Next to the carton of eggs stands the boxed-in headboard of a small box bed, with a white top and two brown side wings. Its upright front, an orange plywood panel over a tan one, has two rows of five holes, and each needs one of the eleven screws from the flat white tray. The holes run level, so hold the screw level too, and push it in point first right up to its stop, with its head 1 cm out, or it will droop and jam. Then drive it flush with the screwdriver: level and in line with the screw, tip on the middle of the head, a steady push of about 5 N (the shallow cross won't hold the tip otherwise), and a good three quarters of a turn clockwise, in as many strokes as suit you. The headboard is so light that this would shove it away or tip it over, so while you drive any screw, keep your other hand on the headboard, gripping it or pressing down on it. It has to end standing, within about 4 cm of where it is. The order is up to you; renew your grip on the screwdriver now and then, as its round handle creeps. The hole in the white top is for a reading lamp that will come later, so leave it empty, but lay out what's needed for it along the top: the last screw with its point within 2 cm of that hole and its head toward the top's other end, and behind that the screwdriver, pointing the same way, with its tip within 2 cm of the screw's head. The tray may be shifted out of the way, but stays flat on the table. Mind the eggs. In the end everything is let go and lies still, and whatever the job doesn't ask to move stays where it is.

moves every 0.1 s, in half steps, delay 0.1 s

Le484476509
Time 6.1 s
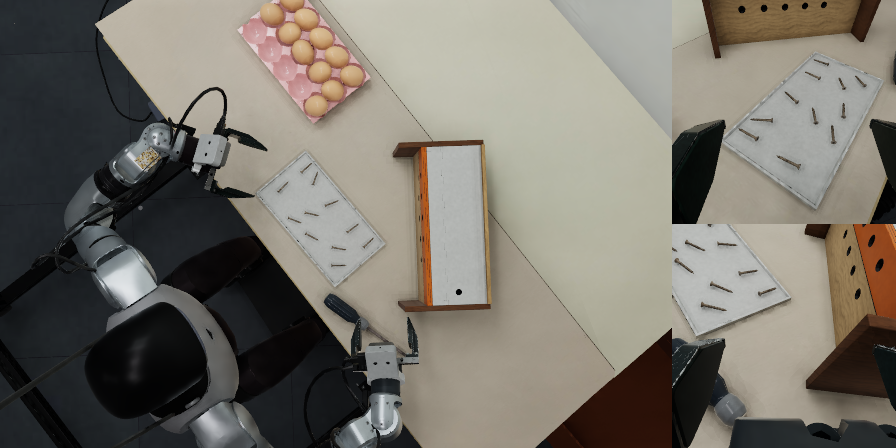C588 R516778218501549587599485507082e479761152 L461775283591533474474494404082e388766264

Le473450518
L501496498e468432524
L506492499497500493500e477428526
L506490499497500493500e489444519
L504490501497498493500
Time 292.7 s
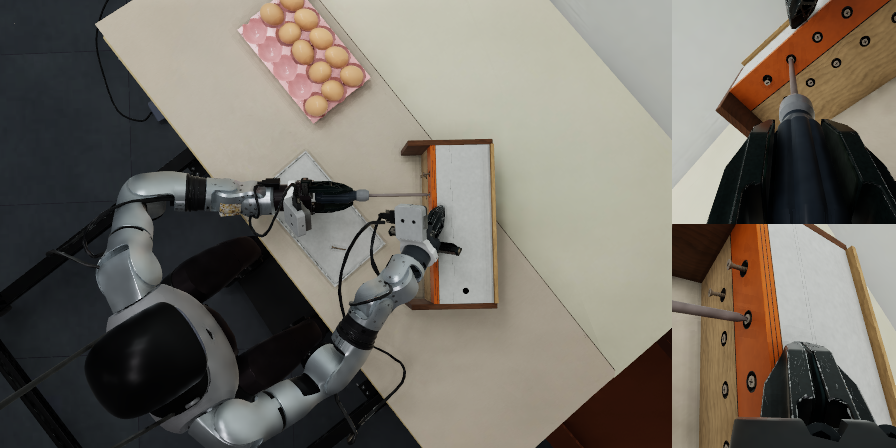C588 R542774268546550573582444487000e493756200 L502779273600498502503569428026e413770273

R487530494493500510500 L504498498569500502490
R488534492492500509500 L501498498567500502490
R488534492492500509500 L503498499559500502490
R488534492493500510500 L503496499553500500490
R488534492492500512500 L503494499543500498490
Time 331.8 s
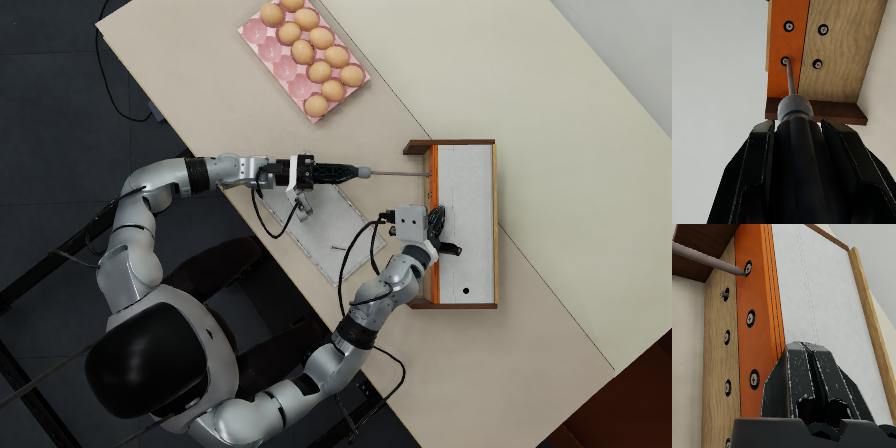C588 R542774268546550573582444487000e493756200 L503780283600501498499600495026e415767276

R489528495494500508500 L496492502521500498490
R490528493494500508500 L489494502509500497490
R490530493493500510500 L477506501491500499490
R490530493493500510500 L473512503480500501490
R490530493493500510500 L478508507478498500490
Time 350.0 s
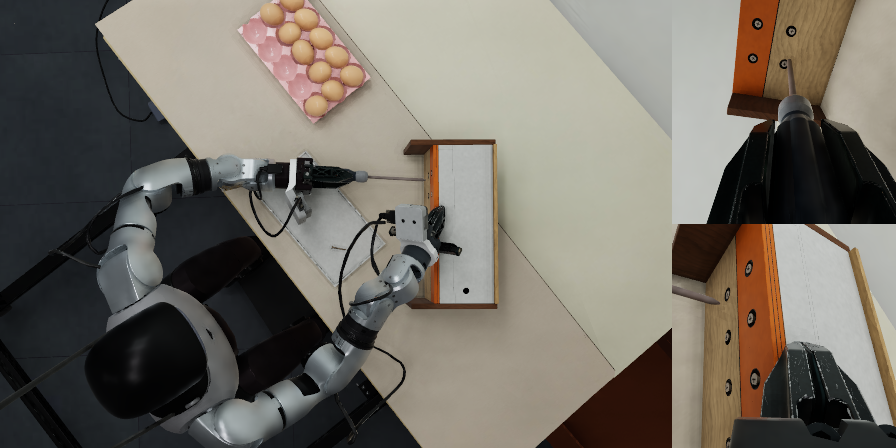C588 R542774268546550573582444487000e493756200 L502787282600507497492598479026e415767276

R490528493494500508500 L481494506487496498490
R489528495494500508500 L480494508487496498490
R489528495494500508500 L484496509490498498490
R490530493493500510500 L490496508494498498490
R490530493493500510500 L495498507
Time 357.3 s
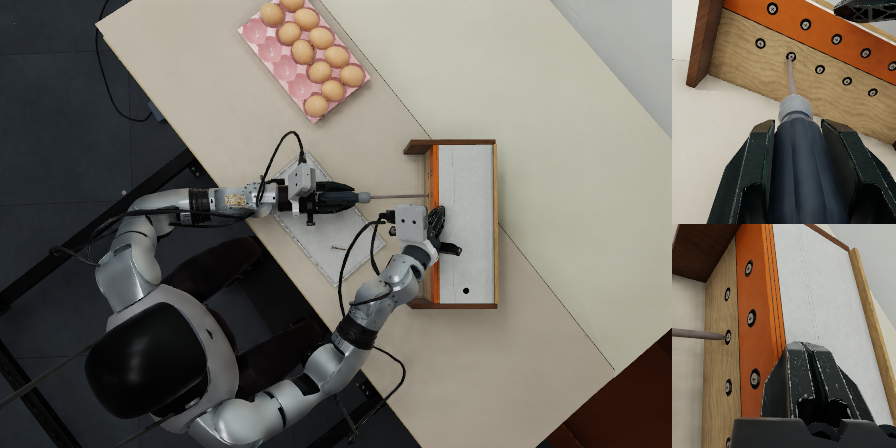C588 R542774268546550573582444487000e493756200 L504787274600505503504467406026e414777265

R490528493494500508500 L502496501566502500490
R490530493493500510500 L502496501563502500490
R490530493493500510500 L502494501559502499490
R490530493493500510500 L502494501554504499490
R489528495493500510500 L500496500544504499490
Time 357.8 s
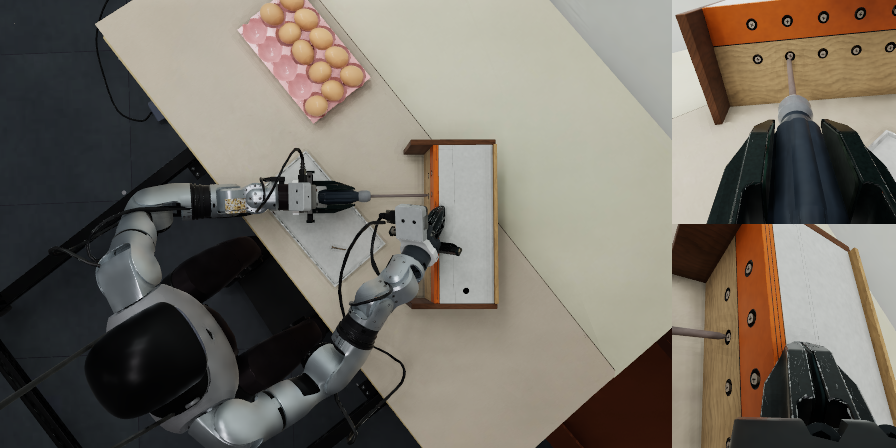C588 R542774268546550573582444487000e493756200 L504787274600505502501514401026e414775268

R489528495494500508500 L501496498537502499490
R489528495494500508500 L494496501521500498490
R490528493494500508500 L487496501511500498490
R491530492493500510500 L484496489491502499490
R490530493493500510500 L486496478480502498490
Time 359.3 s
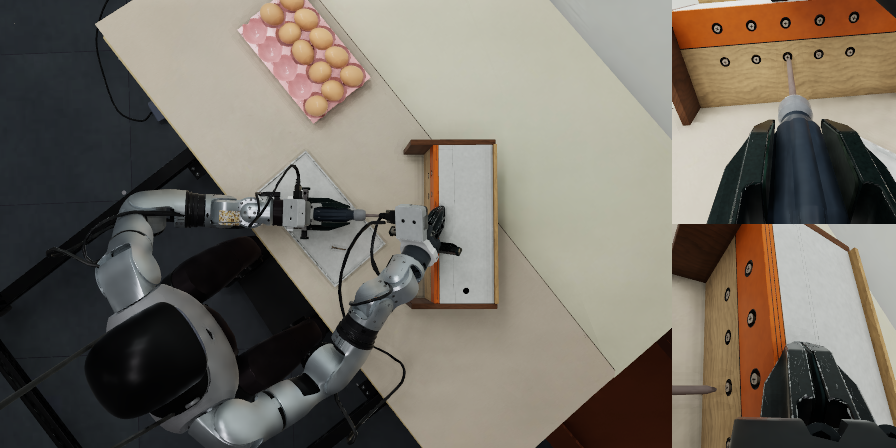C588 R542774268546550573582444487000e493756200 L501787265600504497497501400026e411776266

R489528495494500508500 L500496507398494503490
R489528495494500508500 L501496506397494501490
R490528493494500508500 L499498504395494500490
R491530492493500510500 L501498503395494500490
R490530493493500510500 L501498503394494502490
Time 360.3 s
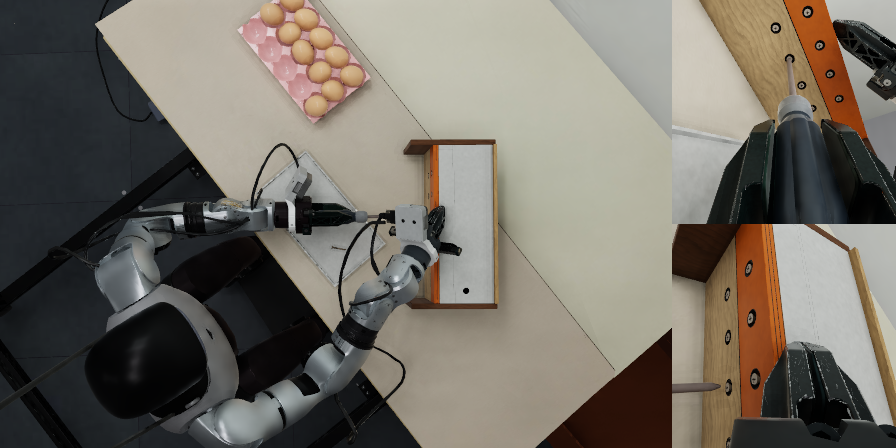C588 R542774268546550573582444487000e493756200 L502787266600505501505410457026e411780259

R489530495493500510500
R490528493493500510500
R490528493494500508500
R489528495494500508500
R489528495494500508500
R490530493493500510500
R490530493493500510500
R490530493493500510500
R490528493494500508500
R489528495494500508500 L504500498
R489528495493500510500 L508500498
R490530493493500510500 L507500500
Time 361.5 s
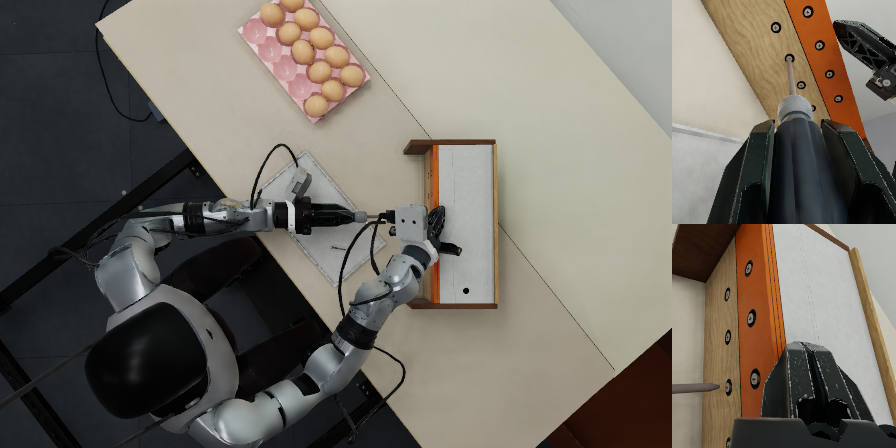C588 R542774268546550573582444487000e493756200 L502787265600505501505409458026e411780259

R490530493493500510500 L504500501
R490528493494500508500
R489528495494500508500
R489528495493500510500 L503500499
R490530493493500510500 L506500499
R490530493493500510500 L506500499
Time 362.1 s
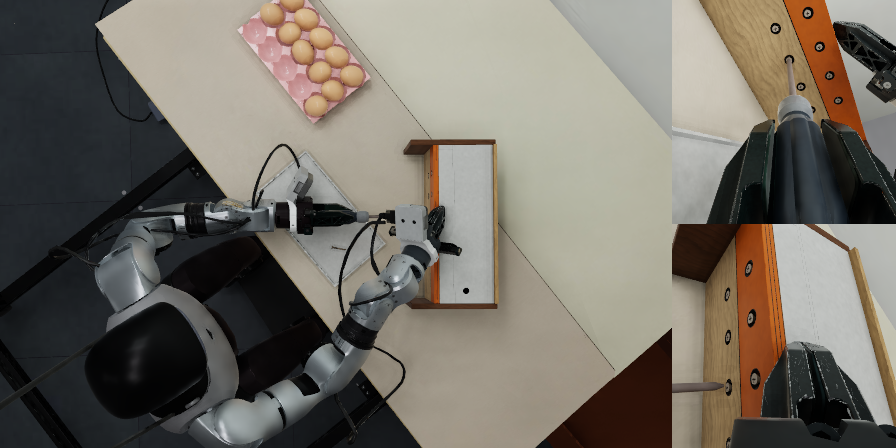C588 R542774268546550573582444487000e493756200 L503786265600505501505409458026e412780259

R490528493494500508500 L507502500
R489528495494500508500 L504502501516502501490
R489528495494500508500 L503502499532502500490
R490530493493500510500 L503500499554504499490
R491530492493500510500 L503500499569504499490
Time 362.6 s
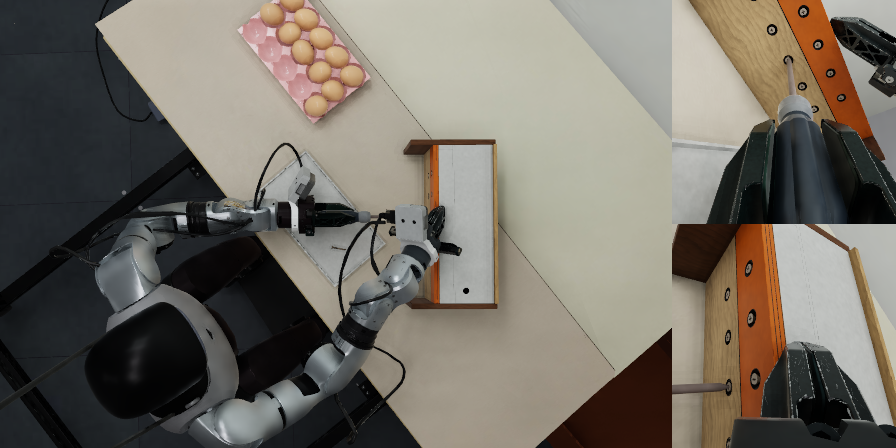C588 R542774268546550573582444487000e493756200 L503786265600505500504414448026e413780260

R490530493493500510500 L503500499579504499490
R489528495494500508500 L504500498582504498490
R489528495494500508500 L503498499582504498490
R490528493494500508500 L503498499580504497490
R491530492493500510500 L503496499574502498490
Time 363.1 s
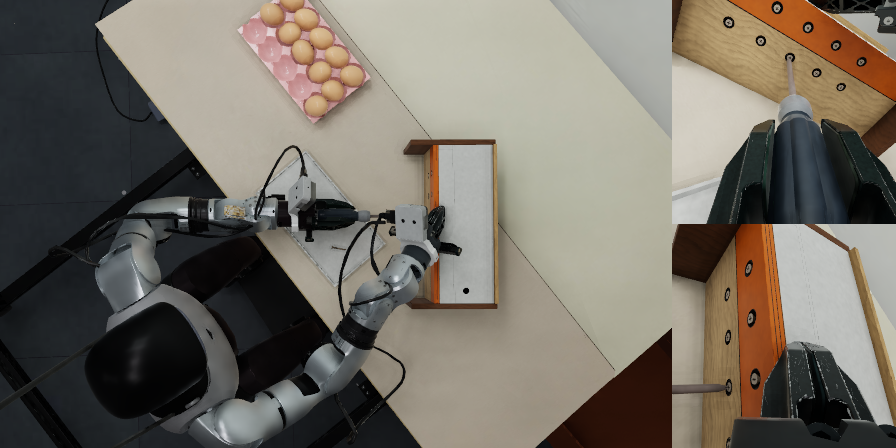C588 R542774268546550573582444487000e493756200 L503787265600505499501456410026e413778263

R490530493493500510500 L503496502572502498490
R490530493493500510500 L503494502567502498490
R489528495494498508500 L502496504566502497490
R489528495494498508500 L503494502559502495490
R489528495494498508500 L502494501556502497490
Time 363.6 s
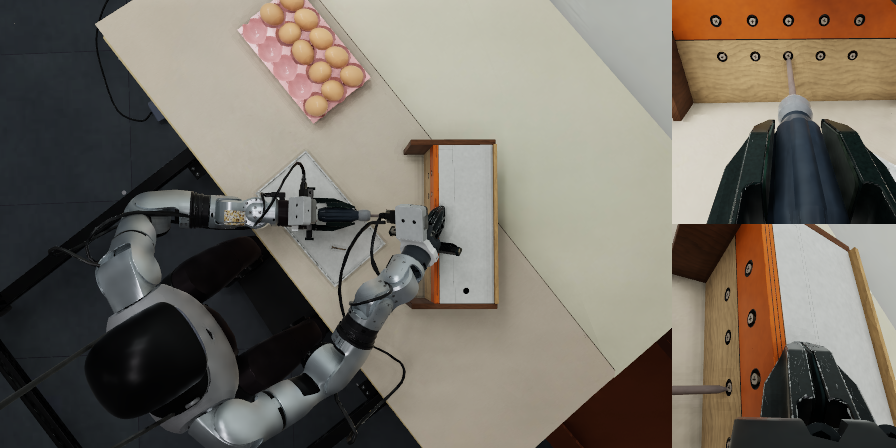C588 R542774268546550573582444487000e493756200 L504787265600505498497505400026e413776266

R489528495493500510500 L501494503546502497490
R489528495493500510500 L501494503538502497490
R489530495493500510500 L495496504522500496490
R489528495493500510500 L488496504511500498490
R489528495494500508500 L485496487491502499490
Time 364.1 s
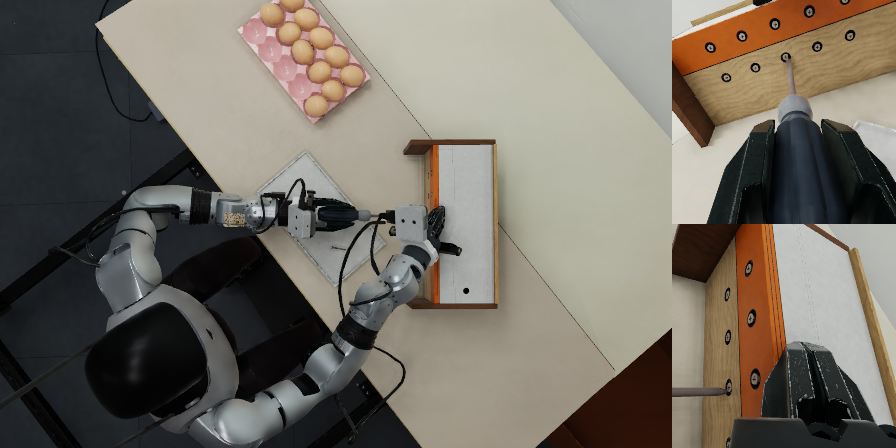C588 R542774268546550573582444487000e493756200 L503787265600505497495532405026e414775268

R490528493494500508500 L484496470477504498490
R495514497498500503500 L494496452467504499490
R503500499500500500500 L500496444466506500490
R500494490 L502498441464506502490
R499486480 L499500441463508504490
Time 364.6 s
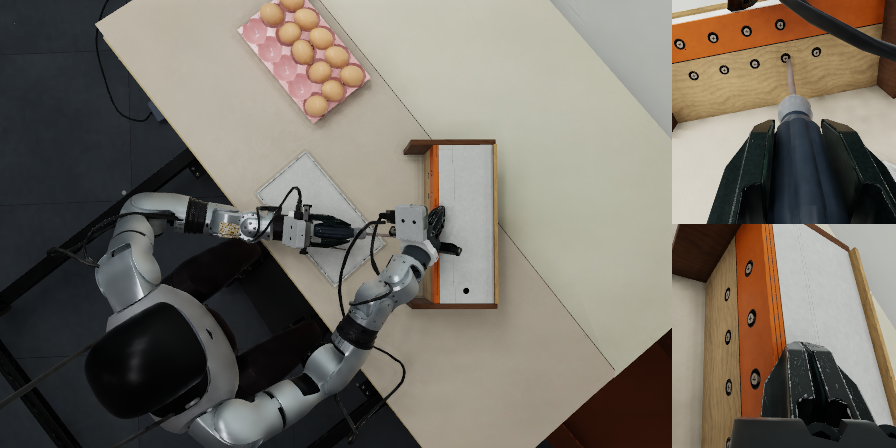C588 R542774268546550573582444487000e493756200 L501787257600504492492517402026e412776266

R501486452499502502500 L500502461441504505490
R506486431 L500500486418498509490
R504484437 L500500500424496508490
R503484443501504498500 L501496506419494507490
R504484449 L502498504419494507490
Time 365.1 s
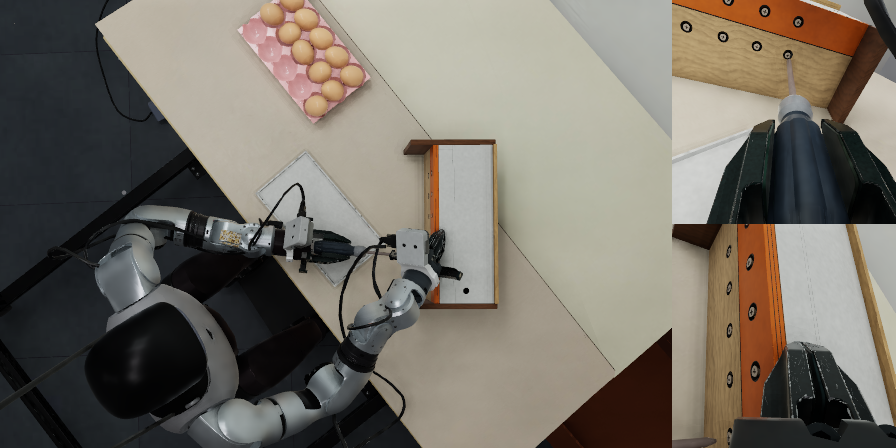C588 R542774256545553572583445488000e494759191 L502787249599505490492466406026e411780260

R506484453 L501498503422494507490
R505484472 L501498503451498505490
R505494489 L500498500433498505490
R507502497 L500498500405496507490
R506506499 L500498500423496505490
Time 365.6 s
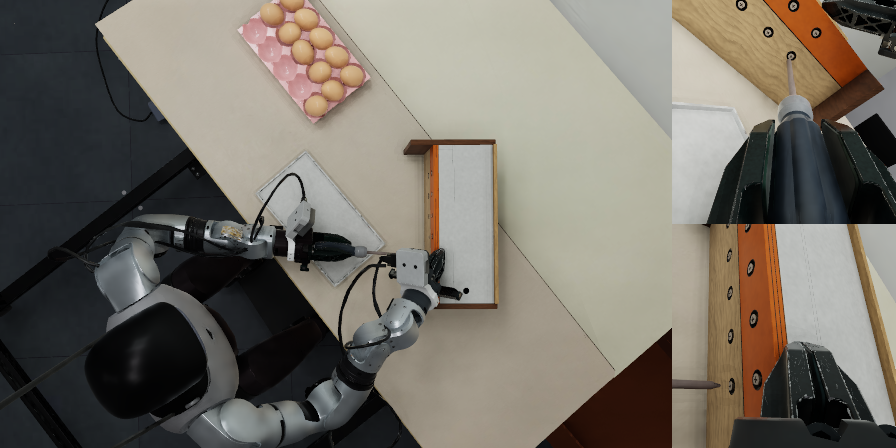C588 R542774249546553571583446488000e493761184 L502787249599505492499422437026e411781256

R506508499 L502498501463500501490
R502514497501502503500 L500498500492500502490
R499518494498502506500
R497520493498502506500
R495524494497502508500
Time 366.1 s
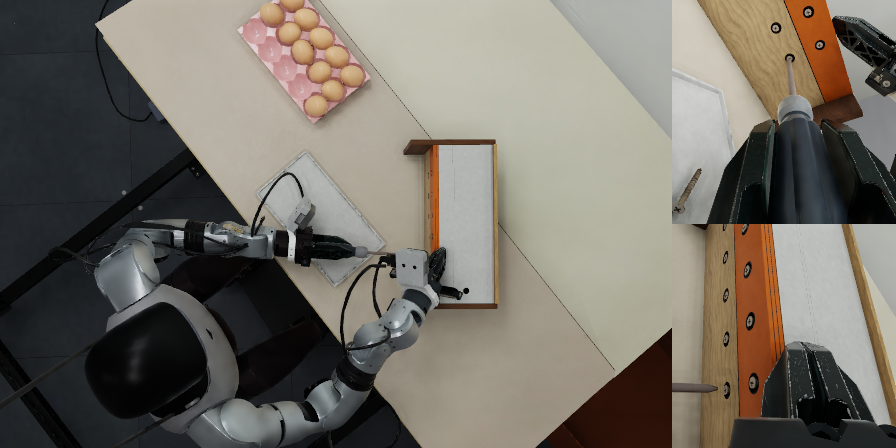C588 R542774250547551572582444487000e493761184 L502787250600505492501410457026e411782254

R493528493496502509500
R491534492494502513500
R491534492494502513500
R491532492495502511500
R494530491495502511500
R494530491495502511500
R492532490495502511500
R492530490495502511500
R492530490495502511500
R494530491495502511500
R492532490495502511500
R492530490495502511500
R494530491495502511500
R492532490495502511500
R492532490495502511500
R494530491495502511500 L504500501
R494530491495502511500 L510500500
R492532490495502511500 L508500498
R491530492495502511500 L506502499
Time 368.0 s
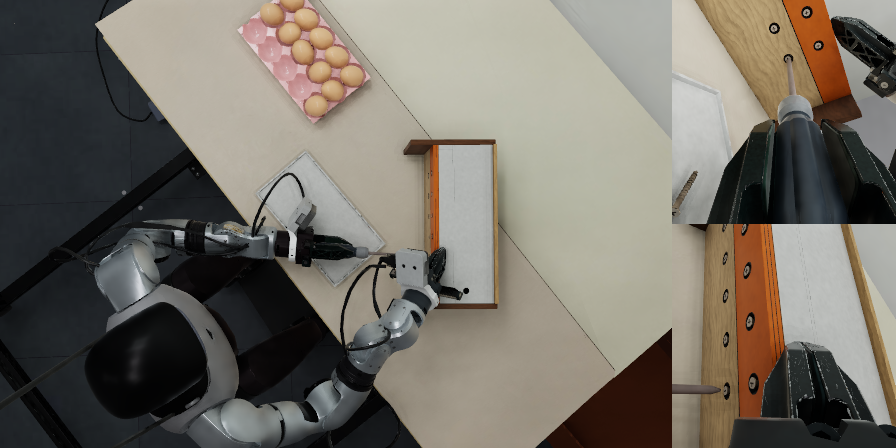C588 R542774250547551573582444487000e493762184 L503786249600505492501409458026e412782254

R492530490495502511500
R492530490495502511500
R494530491495502511500
R494532491495502511500 L504500501
R492532490495502511500 L506498499
R492530490495502511500 L507500500
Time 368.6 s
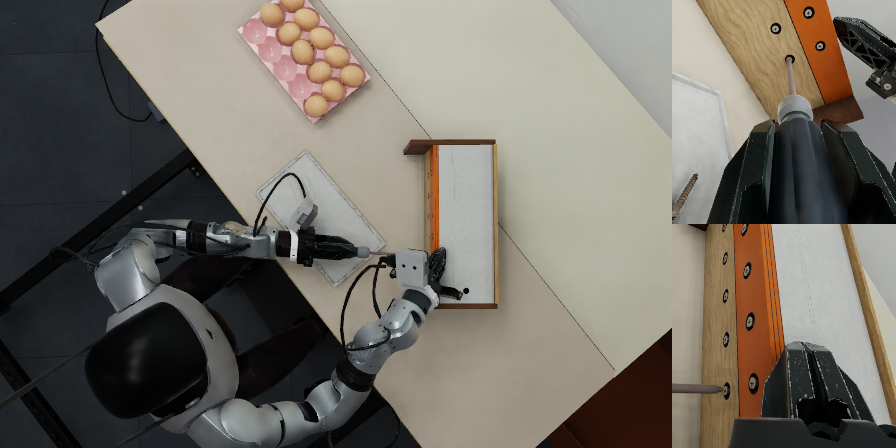C588 R542774250547551573582444487000e493762184 L503787250600505492502409458026e412782254

R492530490495502511500 L506500499516502499490
R491530492495502511500 L506500499533502498490
R492530490495502511500 L504498498555504494490
R491530492494502513500 L503498499568504493490
R491532492494502513500 L503498499577504490490
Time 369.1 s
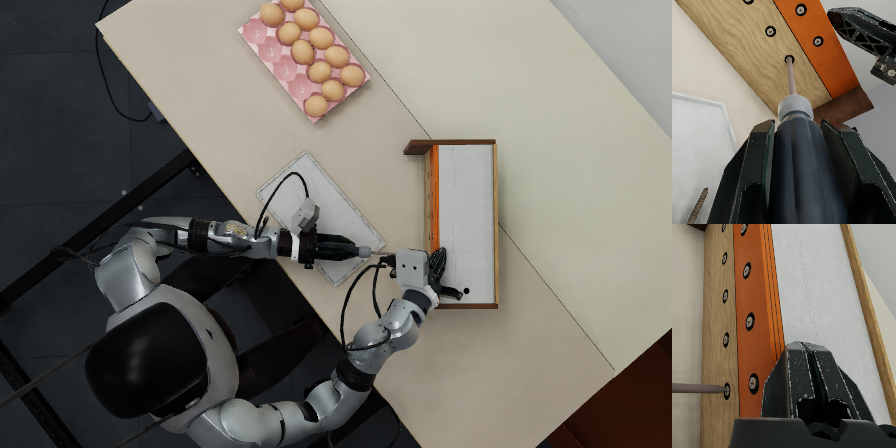C588 R543774250547550573582444487000e493762184 L504787250599505491499420440026e413782256

R491530492495502511500 L501500498582504491490
R491530492493502510500 L501498498582504491490
R491530492493502510500 L503496499580504490490
R491532492493502510500 L503496499575502491490
R491530492493502510500 L503496502570502490490
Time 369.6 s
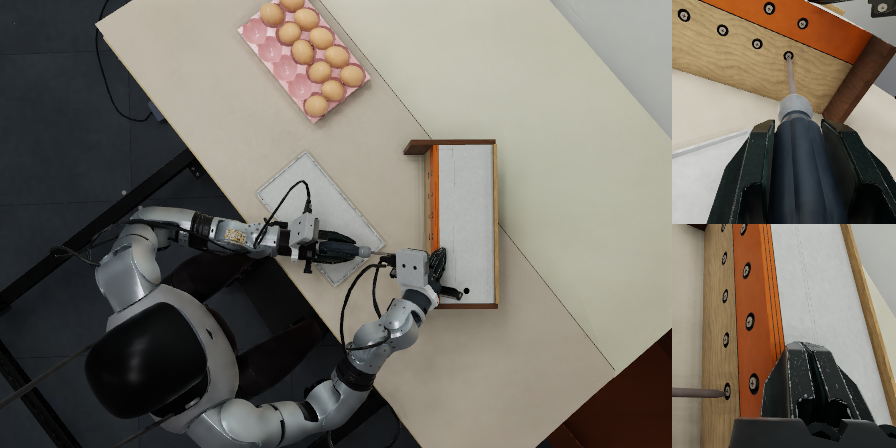C588 R543774250547551572582444486000e493762184 L504787249599505489492467406026e414780260

R492530490493502510500 L502494504566500490490
R491532492495500511500 L501494506565502491490
R491530492493500510500 L501494506560502491490
R491530492493500510500 L501496506556502493490
R491532492493502510500 L502496504545500492490
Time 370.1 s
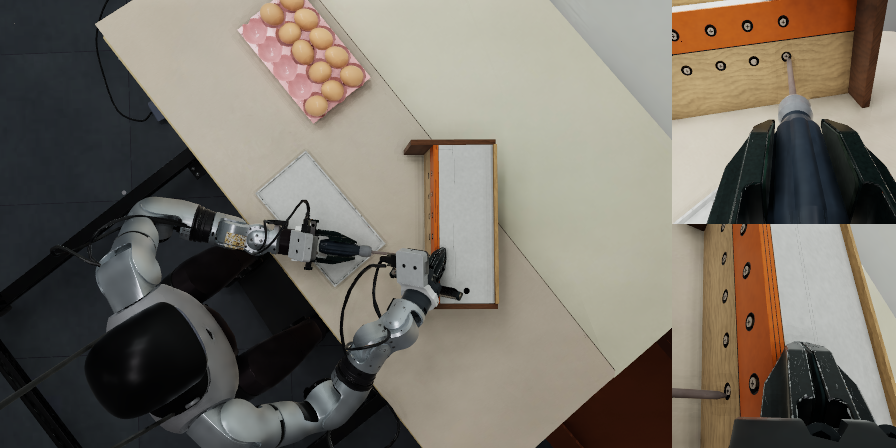C588 R543774250547551572582444486000e493762184 L504787249599505488487514402026e415778264

R491532492493502510500 L501496506536500493490
R491530492493500510500 L495496504522500496490
R491530492493500510500 L489496505512500496490
R491532492493500510500 L487482505503498495490
R491532492493500510500 L485470507501498491490
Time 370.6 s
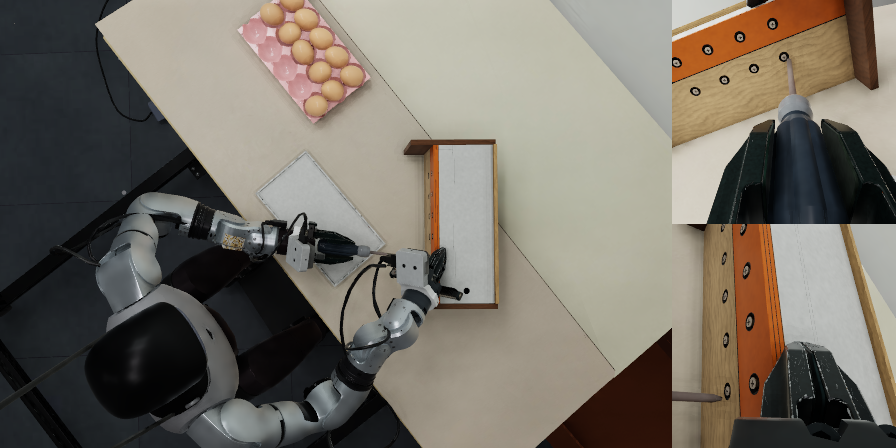C588 R543774250547551572582444486000e493762184 L503787249599505487486533407026e415776266

R491530492493502510500 L491452506501498488490
R491530492493502510500 L498446510501496488490
R491530492493500510500 L500462510501496491490
R491532492493500510500 L502480511501496496490
R491530492493500510500 L502490511
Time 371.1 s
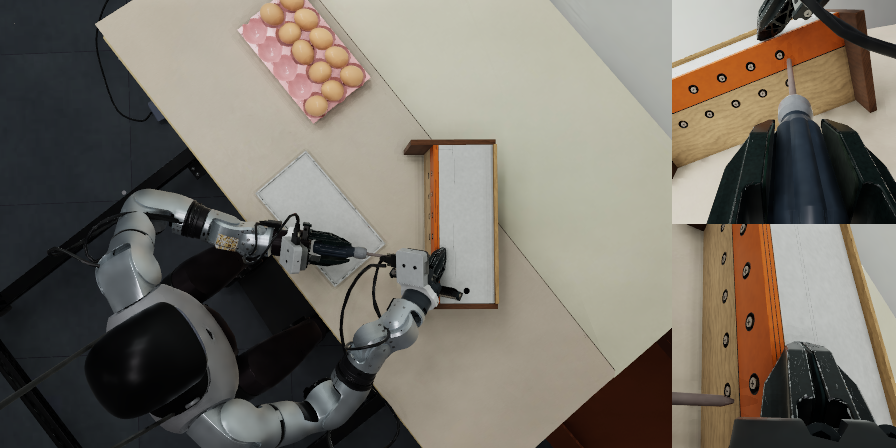C588 R543774250547551572582444486000e493762184 L501780248599500487488534407026e413775267

R491530492493500510500 L502490511
R491530492493500510500 L502492511
R491530492495500511500 L502492511
R491530492493500510500 L502494508
R491530492493500510500 L501496506
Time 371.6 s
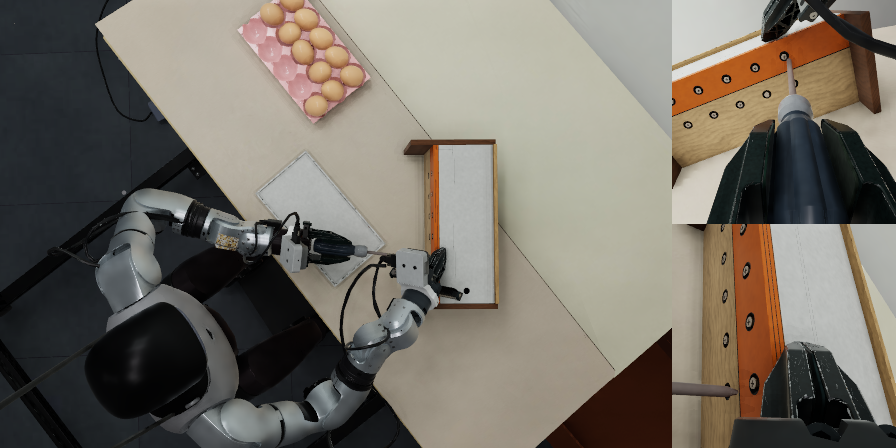C588 R543774250547551572582444486000e493762184 L502780249599499488489534407026e413775267

R491532492493500510500
R491530492495500511500
R491530492493500510500
R491530492493500510500
R491532492493500510500
R491532492493500510500 L502500501
R492532490493500510500 L506500502501502503490
R491530492495500511500 L508500503
R491532492495502511500 L509504501
R491532492494502513500 L506508502
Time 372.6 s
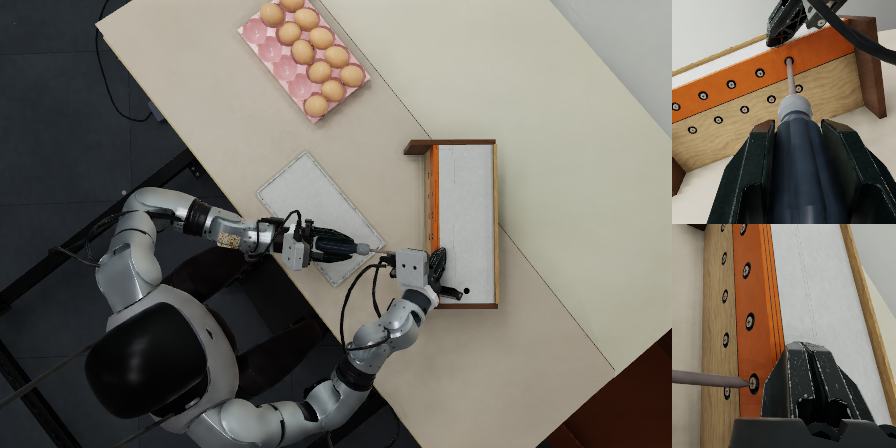C588 R543774250547550572581444486000e493762184 L503778250599499488489535407026e414775268

R492532490492502512500 L504506501
R491532492493502510500 L506504499
R491532492493500510500 L507504497
R491530492493500510500 L506504499
R491532492493500510500 L504506498
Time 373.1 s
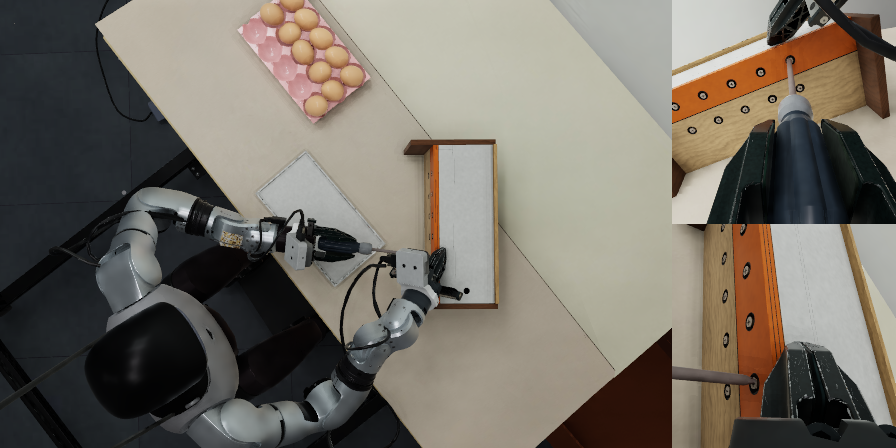C588 R543774250547551572582444486000e493762184 L504779250599499488489535407026e414775268

R491532492493500510500 L501504498
R491530492493500510500 L503504499
R491530492493500510500 L501504498
R491532492493502510500 L501504498
R491532492493502510500 L496504499
R491530492493500510500 L490504498
R491532492493500510500 L487504498
R491532492495500511500 L488500499
R491530492493500510500 L496498499
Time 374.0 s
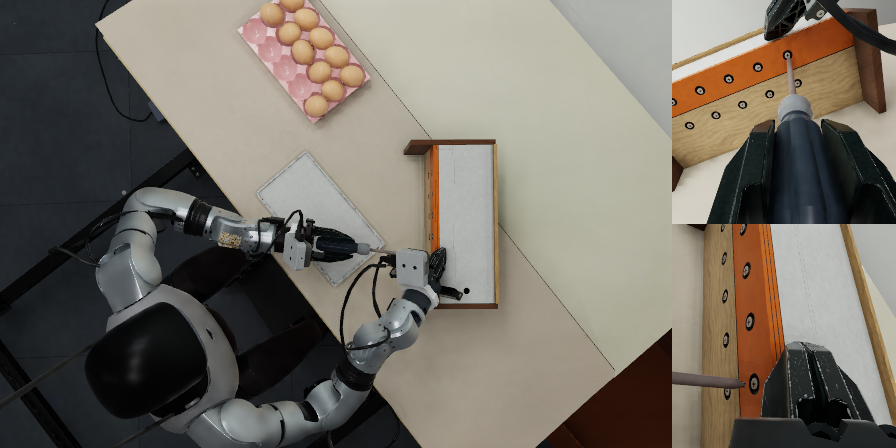C588 R543774250547551572582444486000e493762184 L503780250599501488488535407026e414775268

R491530492493500510500 L497496501
R491530492493502510500
R491530492493502510500
R491532492493502510500
R491532492493500510500
R491530492495500511500
R491530492495500511500
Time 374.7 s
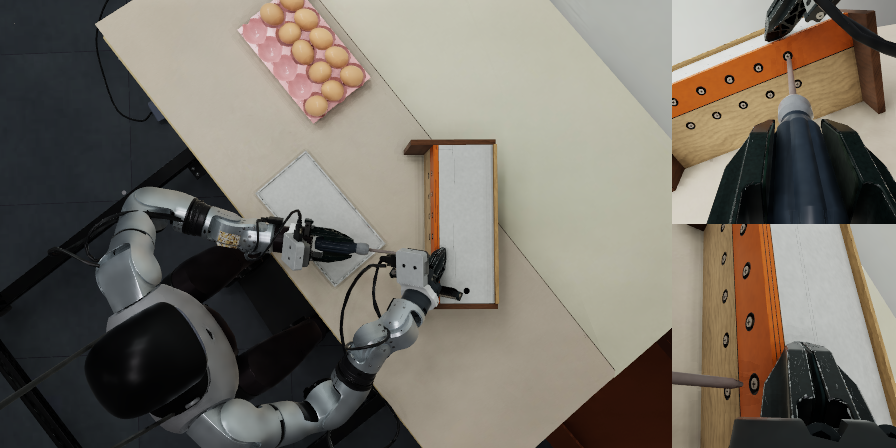C588 R543774250547550572582444486000e493762184 L502779250599500488488534407026e413775268

R491532492493500510500
R491530492493500510500
R491530492493502510500
R491532492493502510500
R496514495497500505518 L500502500
R500498500501500498518
R494480498500496500513 L484496501504506498490
R486466500498492503500 L469490506508512498490
R463458497494478498500 L473476508515524496490
R452446496495468489500 L488460506518532491490
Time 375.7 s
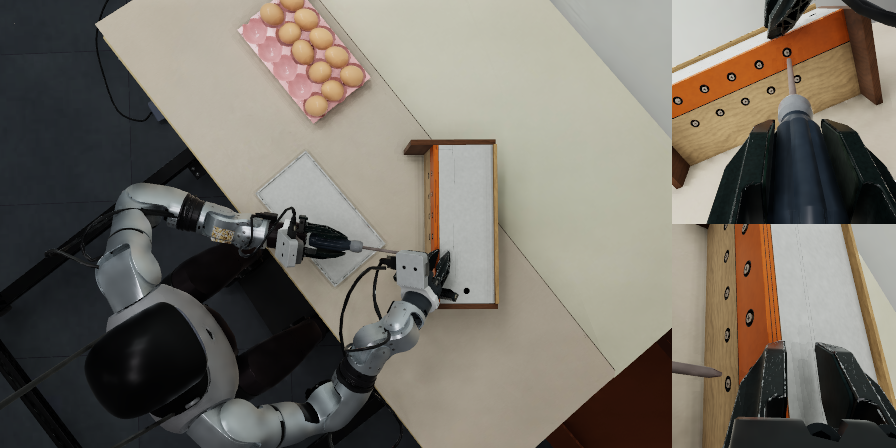C588 R541772248544554571583445490017e494760183 L499779251599501483484538409026e411773270

R443434497498460482500 L498458510521534490490
R438434501498456482500 L497462518521534490490
R438436501497454483500 L496464519523534492490
R440436499497456483500 L497462522523534492490
R442436496500456483500 L497462522523534492490
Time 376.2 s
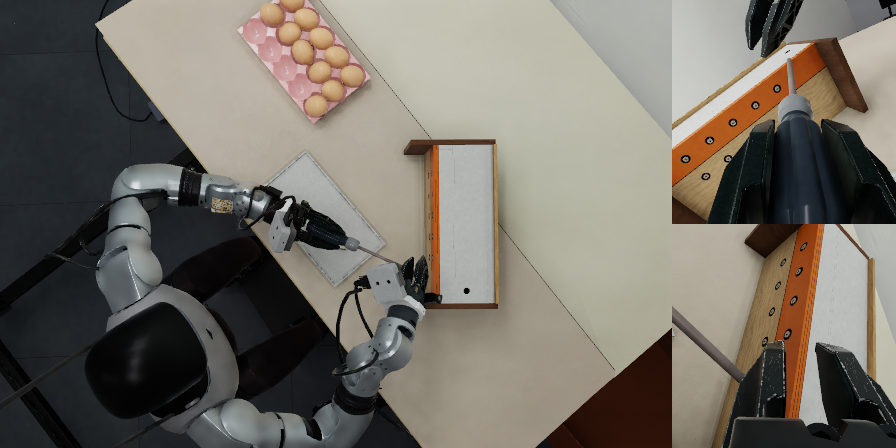C588 R529764246526558577578441518017e496756176 L498770253590499457464554424026e412765277

R441434498500456483500 L496464524523532492490
R442434496500456483500 L495454525523532492490
R440436495500456483500 L495444528523532492490
R453446497501466484500 L498446523513518495490
R467456499504476488500 L500458517505506496490
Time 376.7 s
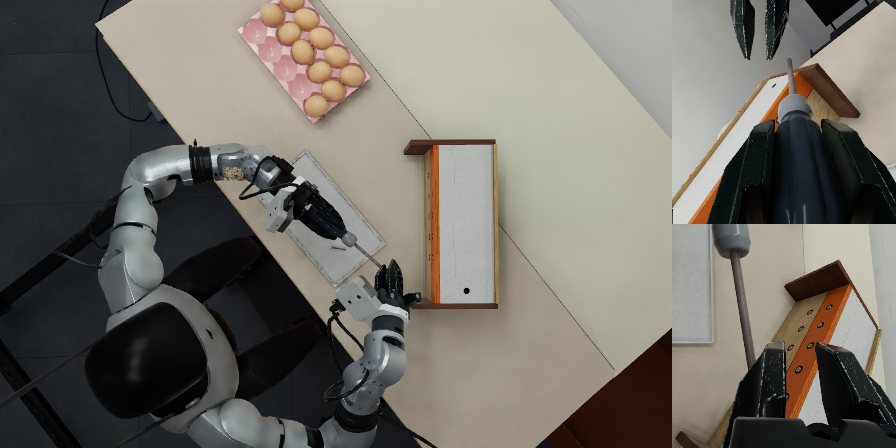C588 R516755244505561579564437545017e498751172 L497761257575504434450569447026e418760281

R480464501504484491500 L500468510
R487466501506488492500 L504468508
R490468500506490492500 L503470509
R492470502506490492500 L503472509
R492470502506490492500 L503472509
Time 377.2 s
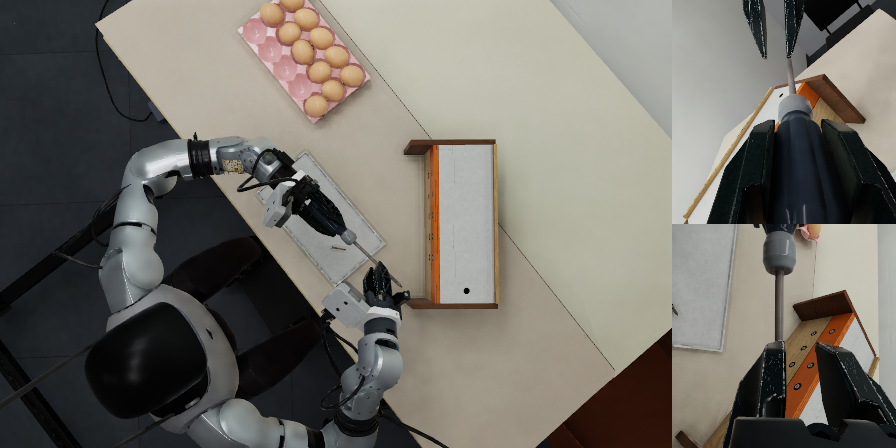C588 R511752243497563578556437553017e498749172 L496756257574504432449570450026e419757282

R492470502506492492500 L503472509
R497474501506494492500 L503476509
R499476502507496493500 L503482509
R503478502507498493500 L503488509
R505478503509500494500 L503488509
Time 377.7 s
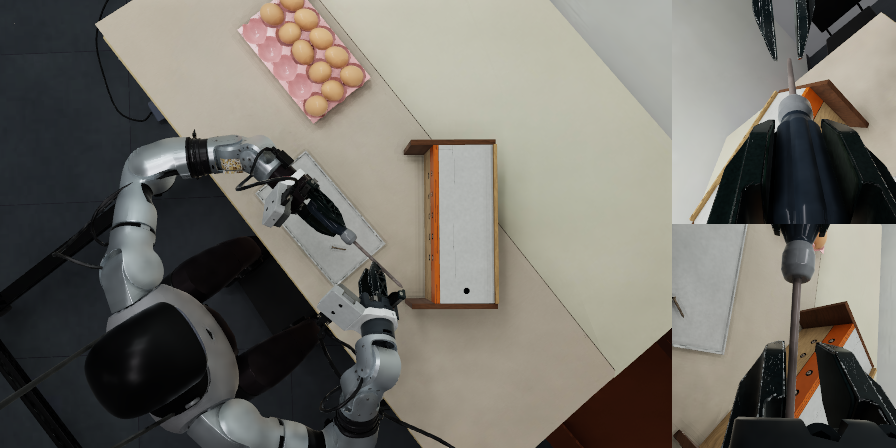C588 R509751243494563577553436556017e499748172 L496753257574504432449570449026e419755283

R505480503506500495500 L503488509
R505480503506500495500 L504492508
R503484502505500496500 L504496505
R504490501 L502498504
R502494501
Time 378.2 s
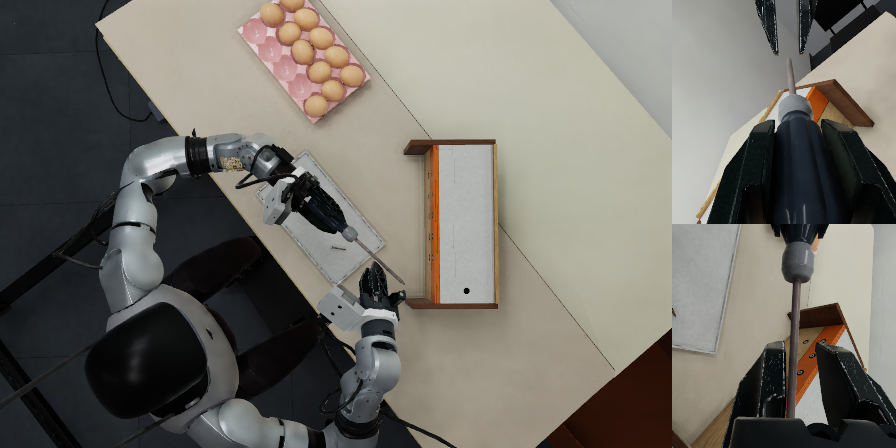C588 R509749243495562579551434555017e499748172 L497752258574504433450570449026e419755283

hold
hold
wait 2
R499510509
R496518517
R495520518502500501500
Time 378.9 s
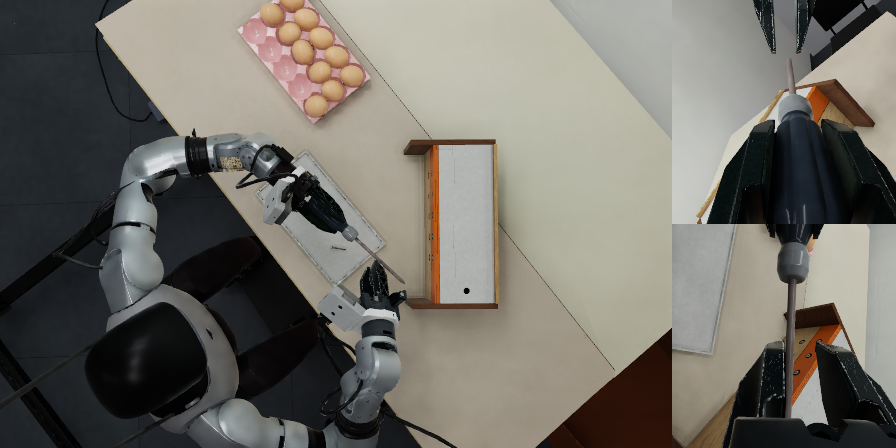C588 R509748244496561579551433554017e499748172 L497751258575504433451570448026e419755283

R497518518
R499518516
R500518514
R499514512
R499512512
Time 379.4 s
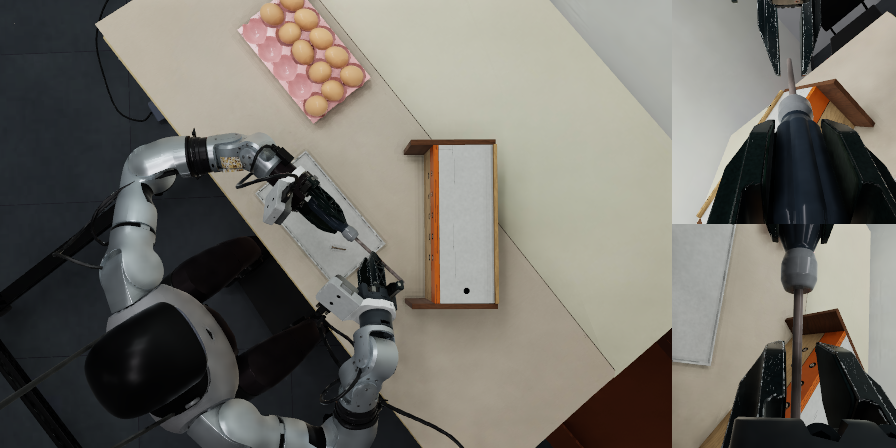C588 R509752247495560580552433554017e499750174 L497751258575504433451570448026e419755283

R498512513
R498510513
R499508509
R499504504
R498502503
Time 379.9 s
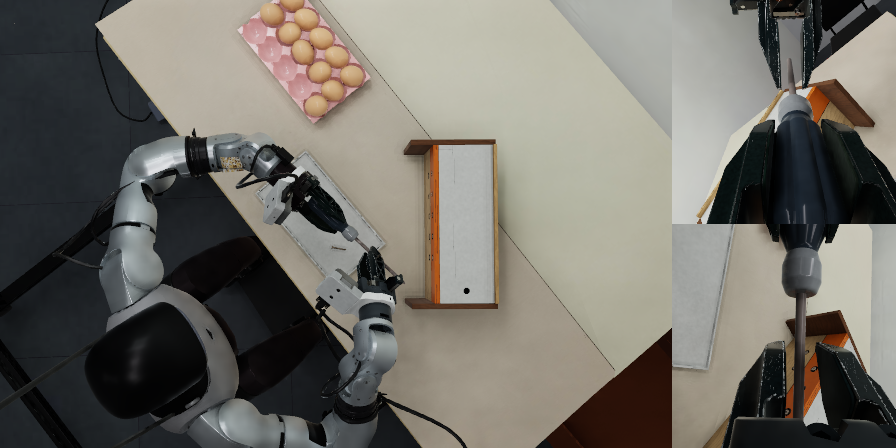C588 R508753249495560580552433554017e499750175 L497751258575504433451570448026e419755283

R498502503
R498504503
R499502502
hold
R498500499500498500483
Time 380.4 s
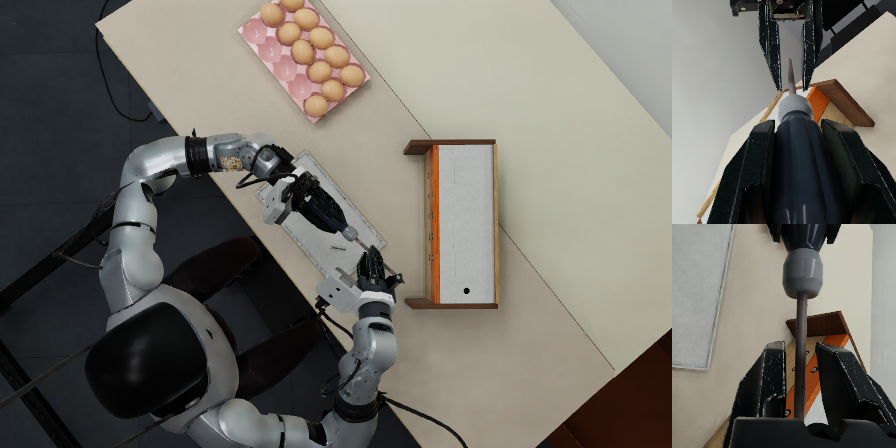C588 R508754249495560580552433554017e499750176 L497751258575504433451570448026e419755283

R498500499500498500483
R498500499500500500495
hold
hold
hold
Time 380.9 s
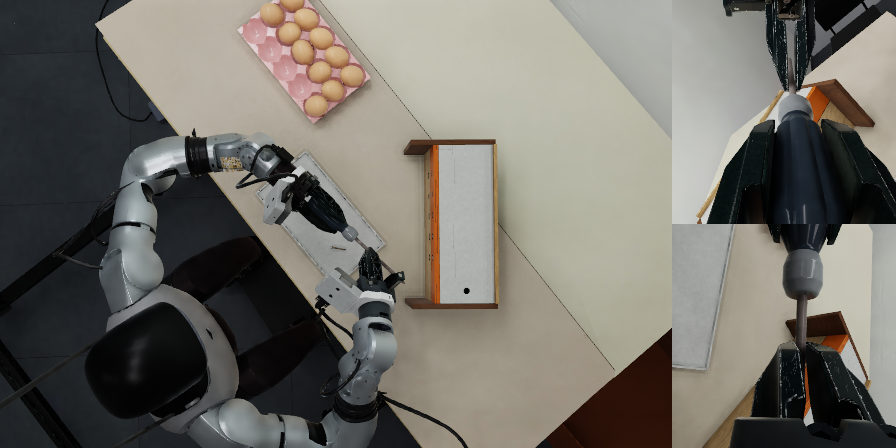C588 R508754249495560580551433554006e499750176 L497751258575504433450570448026e419755283

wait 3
L500500500500500500515
L500500500500500500516
L482486497500500500513
L463472494
R528504509500514500496 L444474503496496509500
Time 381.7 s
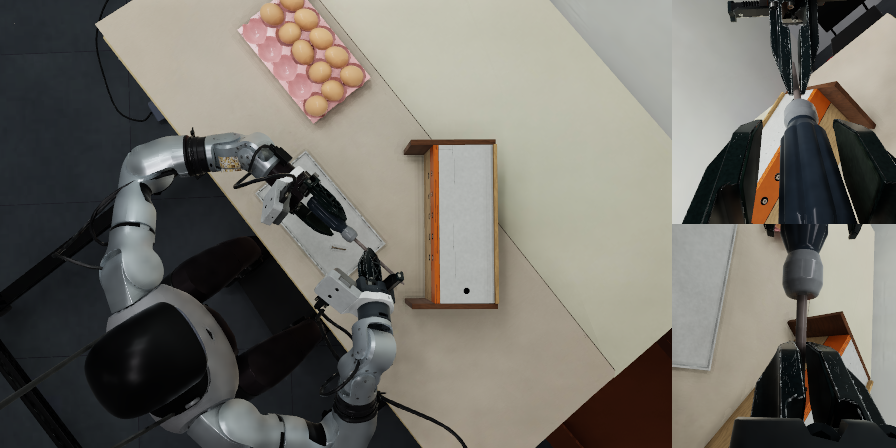C588 R508754249495561579551433554006e499750176 L495750258575504434451571449040e417754283

R554510518500528500496 L439480511491494516500
R574516522500540500496 L443496526487488523500
R579520523500542500496 L451506536483486527500
R579520523500544500496 L453516543482482529500
R579520523500544500496 L454518546484482530500
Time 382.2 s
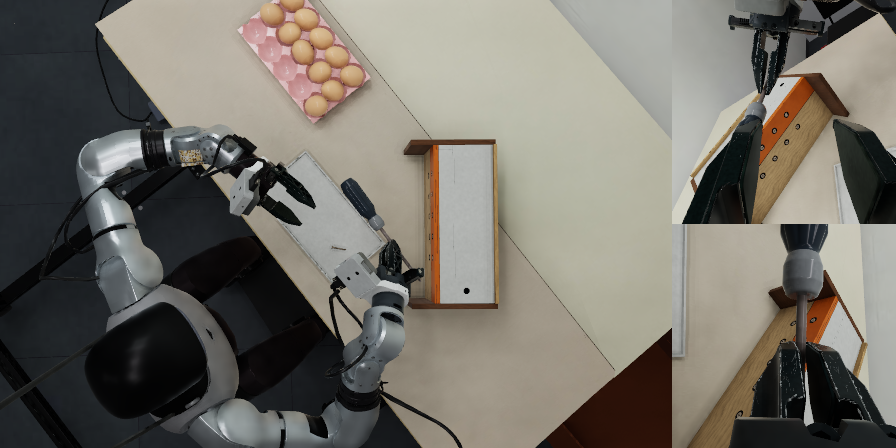C588 R519756253512560579562433541006e499750180 L483748264579511440446559440040e403743283

R580518521498544499496 L454518546484482530500
R581518520497544501496 L454514549483482527500
R580518519497544501496 L454516549483482527500
R576518516498542499496 L457516548485482526500
R555512509497530498496 L471514536490488518500
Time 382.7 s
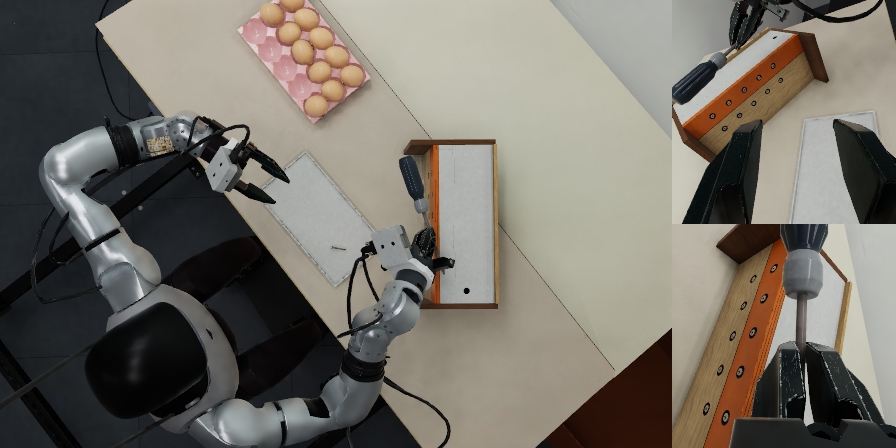C588 R536760259535561571573434520006e499749190 L472752274583524449444538427040e396730280

R546510507497524498496 L485508521494494508500
R542506510498522496496 L493508510
R540504513498522496496 L494510508
R535502509498518496496 L495510507
R524500504498512496496 L495510507
